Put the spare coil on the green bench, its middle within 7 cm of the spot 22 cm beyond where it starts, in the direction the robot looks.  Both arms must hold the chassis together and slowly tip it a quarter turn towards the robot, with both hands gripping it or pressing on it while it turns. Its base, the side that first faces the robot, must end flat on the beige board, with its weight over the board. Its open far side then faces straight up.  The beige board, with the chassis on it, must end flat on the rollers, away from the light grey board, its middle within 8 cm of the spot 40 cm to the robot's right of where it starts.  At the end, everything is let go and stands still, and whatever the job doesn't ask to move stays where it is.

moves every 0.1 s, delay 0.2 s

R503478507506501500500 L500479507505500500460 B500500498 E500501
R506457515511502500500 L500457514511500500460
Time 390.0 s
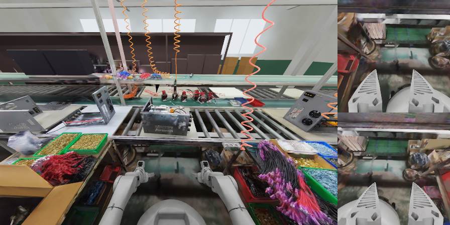C533 R563716344501588548600499501119e552611228 L453720346501587549600500499119e438611229 E500533

R508449517514503499500 L500448516514500500460
R508449516514503499500 L500449514513500500485
R508449515513503500500 L500450514513500501494
R510448515513503500500 L500449515513500501500
R509448516514503499500 L499449515513500501500
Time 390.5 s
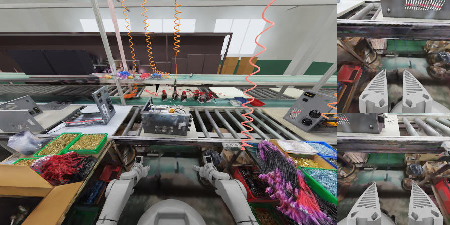C533 R566694352503577564600498497119e551609219 L453698354501576564600499500058e438609220 E500533

R509448516514503499500 L499448516513500501500
R509449516513503500500 L499448516513499501500
R511448516513504499500 L499447516513499500500
R513448516512504499500 L500448516512500500500
R513448517511503499500 L501448517512500500500
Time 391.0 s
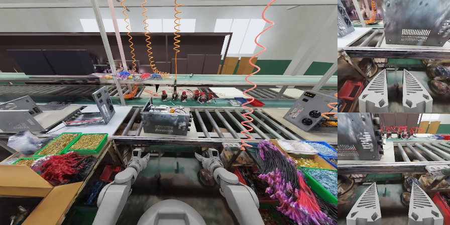C533 R569671360507561579600499493119e550606211 L453674362500562579600500500058e438606212 E500533

R517448517510503499500 L502448518511500501500
R518448517509504499500 L502448518510500501500
R518448518508504499500 L502447520509500500500
R519450518507503499500 L502446521508500500500
R520449518507503499500 L502447521508500500500
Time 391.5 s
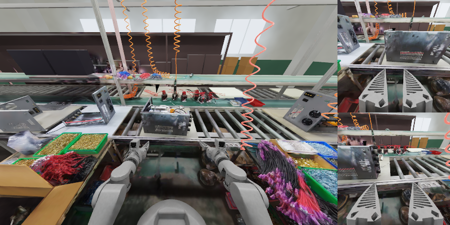C533 R577643369513544589599499486119e549606211 L454646371500544590600500500058e438606211 E500533

R518449518507503499500 L502447521508500501500
R518448519507503499500 L502447521508500501500
R519448519507504499500 L502445521509499500500
R519448518507504499500 L502446521509499500500
R519448518507503499500 L503446521508500500500
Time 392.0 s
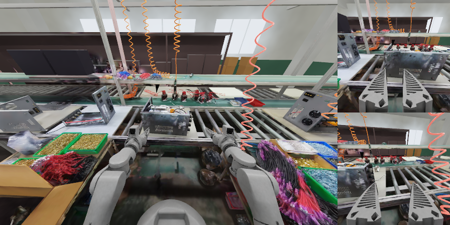C533 R586618377519533592598499480119e550609221 L455620381500531595600500500058e439609219 E500533

R520447518507503499500 L502446521508500501500
R518446519508503499500 L502445521508500501500
R510467512505502499500 L501466513505500500500
R504487504 L500485505
R502498500 L499498501
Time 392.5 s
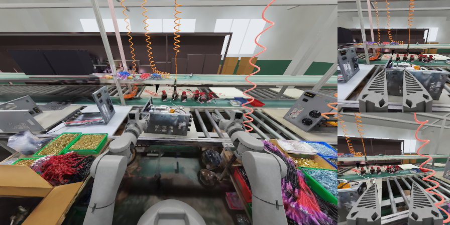C533 R595594385525522594597500475119e551611234 L457596391500519598600500500058e440611230 E500533

R502499500 L499499500
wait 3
B505499502
B510498504
B514497506
B518497506
B520496508
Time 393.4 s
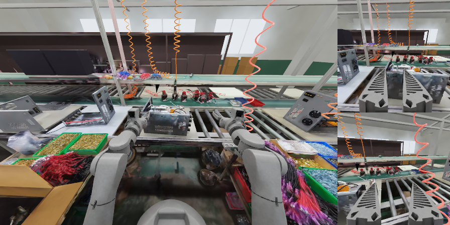C533 R595593386525521594597499474119e551611237 L456594392500518598600500500058e440611233 E500533

B521495509
B522495509
B522495508
B522495508
B522494508
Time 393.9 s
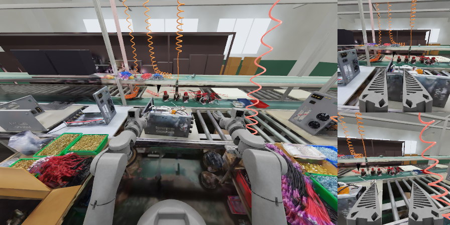C533 R595590387525521595597499475119e552609237 L457591392499518598600500501058e441609232 E500533

B522494508
B522494508
B522494508
B522495509
B522495509
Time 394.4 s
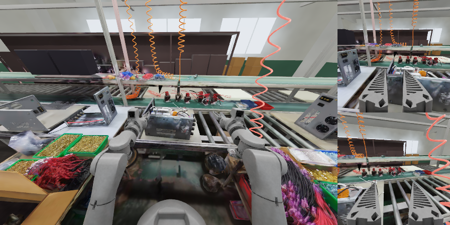C533 R598586388526521594597499474119e553604238 L459587394500518598600500500058e442604234 E500533

B522495509
B522495508
B522494508
B522494508
B522494508
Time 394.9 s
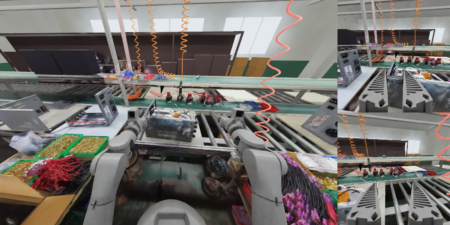C532 R596588388525521594597499475119e552607239 L457589394500518598600500500058e441607234 E500533

B522494508
B522494509
B521495509
B521495509
B521495508
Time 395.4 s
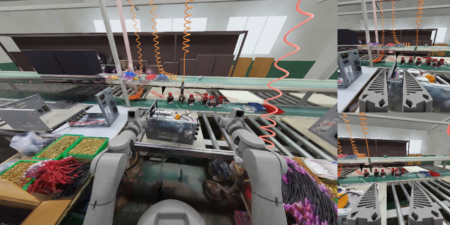C533 R597589387526521594597499474119e552607237 L458590393500518598600500500058e441608234 E500533

B522494508
B522494508
B522494508
B522494508
B522494509
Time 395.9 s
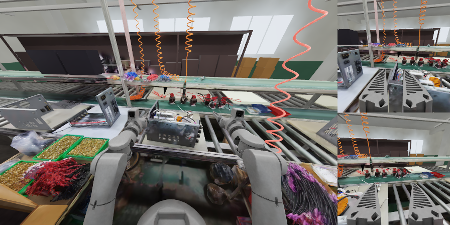C533 R600590390525521594597499474119e556608241 L461591396500518598600500500058e444608236 E500533

B522494509
B522495509
B521495508
B521495508
B521494508
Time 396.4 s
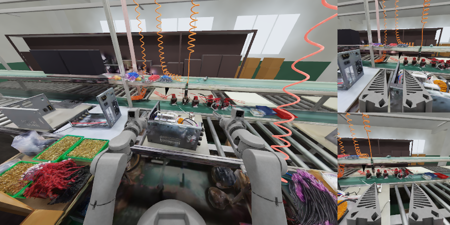C533 R595591382526521594597499474119e550609233 L456592389500518598600500500058e439609229 E500533

B521494508
B522494508
B522494508
B522494509
B522494509
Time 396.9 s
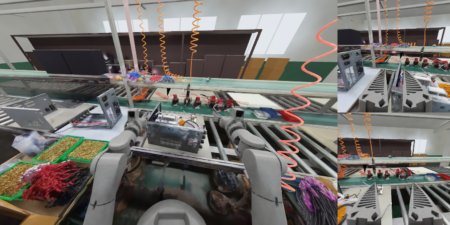C532 R595589390524521595597499476119e553607239 L456590393498518598600500502058e442608233 E500533

B522494509
B521495508
B521495508
B521495508
B521494508
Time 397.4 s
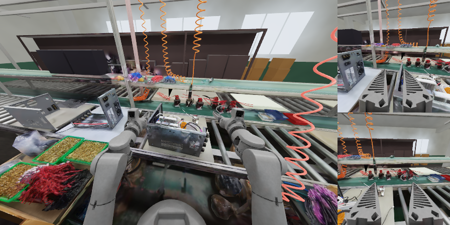C533 R597588385525521595597499475119e554606235 L458589390499518598600500501058e442607230 E500533

B522494508
B522494508
B522494509
B522494509
B522495509
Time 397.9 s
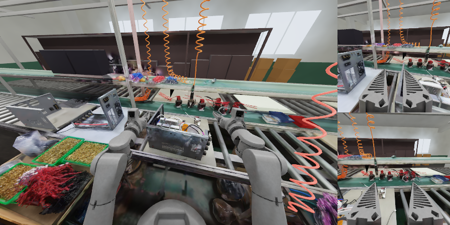C533 R601592388525521595597499475119e558611238 L462593392499518598600500501058e446611233 E500533

B521495508
B521495508
B521495508
B521495508
B522495508
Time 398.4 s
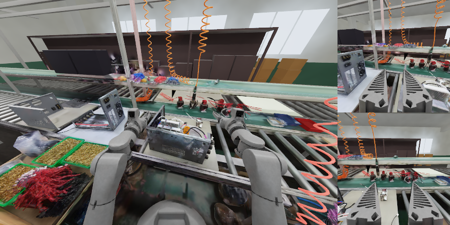C532 R597590390526521594597499474119e552609240 L458591396500518598600500500058e441609236 E500533

B522495509
B522495509
B522495509
B522495508
B522496508
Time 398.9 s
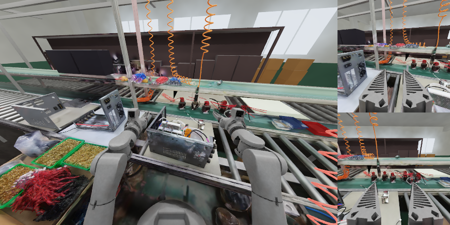C533 R596592383525521594597499474119e552610233 L457593389500518598600500500058e441610229 E500533

B522496508
B522496508
B522496508
B522497508
B522497508
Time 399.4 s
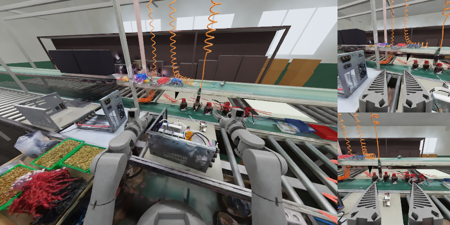C533 R594591389524521595597499476119e552609238 L455592393499518598600500501058e441609233 E500533

B522497509
B522497509
B522498509
B522498508
B522498508
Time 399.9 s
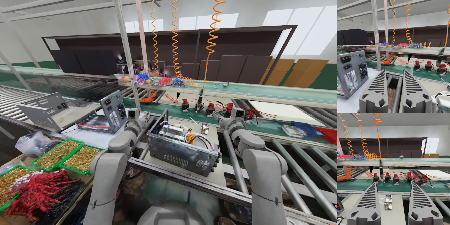C533 R596590388526521594597499474119e551608238 L457591394500518598600500500058e440608235 E500533

B522498508
B522498508
B522497508
B522497508
B522497509
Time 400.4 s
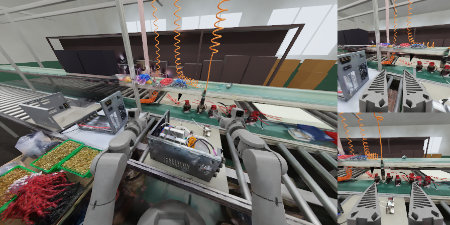C533 R599593390525521595597499475119e556612240 L460594394499518598600500501058e444612235 E500533

B523498509
B523498509
B523498508
B523498508
B517498506
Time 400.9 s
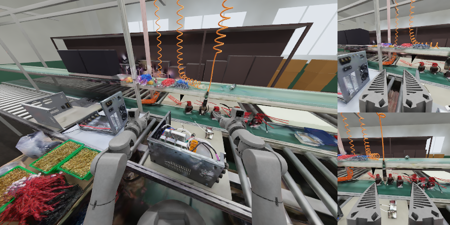C533 R595590385525521594597499475119e551608235 L456591390500518598600500500058e440608230 E500533

B512499503
B507500502
hold
hold
hold
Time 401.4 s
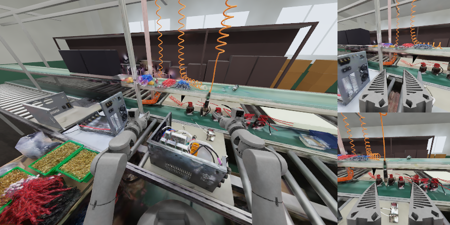C532 R593591386525521594597499475119e549609237 L454592392499518598600500501058e438609232 E500533

hold
R498504502499500501500e501500501
R494516507497499502500e505501505
R488532515494499505500e510502510
R485548520491499506500e515502516
R484559520488499506500e518501520
R487568517485500506500e521500523
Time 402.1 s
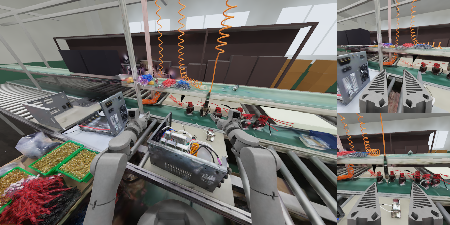C532 R591600390524528593597503475119e552609240 L454592392500518598600500501058e438609232 E500533

R492572512483501505500e523499525
R499571505482502503500e523498526
R505566498482502502500e522496525
R509558493483502502500e521495523
R511546491485503501500e518495520
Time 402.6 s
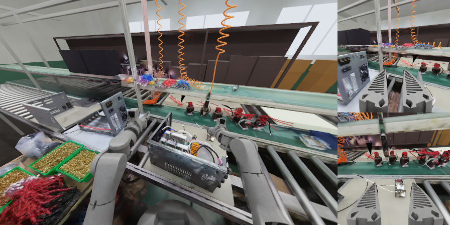C532 R587636395522556580596504471119e562609251 L454592392500518598600500501058e438609232 E500533

R511533491489503500500e514495515
R507519495493501499500e508497509
R501507498e503499504
R497501500
R496501500
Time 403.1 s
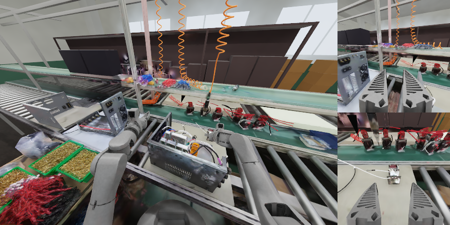C532 R593654392525571566594499466119e569607258 L454592392500518598600500501058e438609232 E500533

R495501500
R495501500
R495500500
R497500500
R498500500
hold
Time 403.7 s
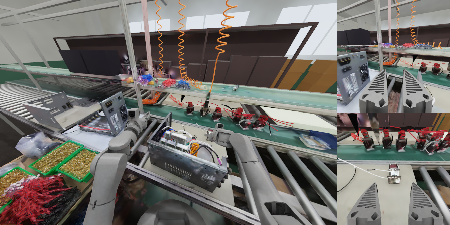C532 R592654392524571566594499467119e569607259 L454592392500518598600500501058e438609232 E500533

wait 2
R501504504
R503508508
R507508511501501500500
R508508511
R508508511
R508508511
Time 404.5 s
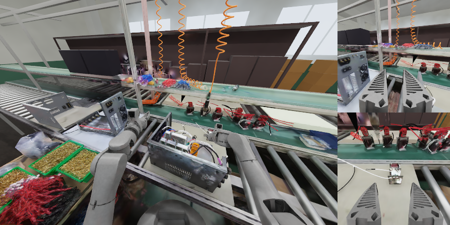C532 R592658394523572566594499467119e570607260 L454592392500518598600500501058e438609232 E500533

R507504508
R506504508501500500500
R506506510
R507507510
R507506509
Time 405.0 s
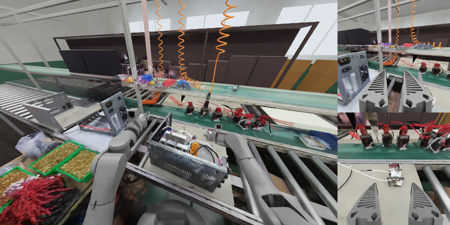C532 R594662398523572566595500468119e571606263 L454592392500518598600500501058e438609232 E500533

R506505508
R506504508
R505503508
R505501505
R504501505
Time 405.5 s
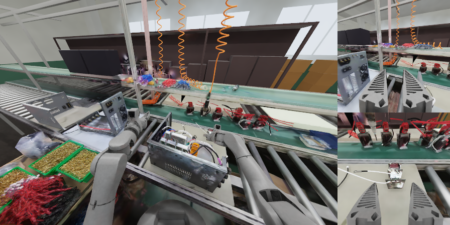C532 R595666402523572566595500468119e572605265 L454592392500518598600500501058e438609232 E500533

R504502505
R505502505
R505502505
R504501505
R504501505
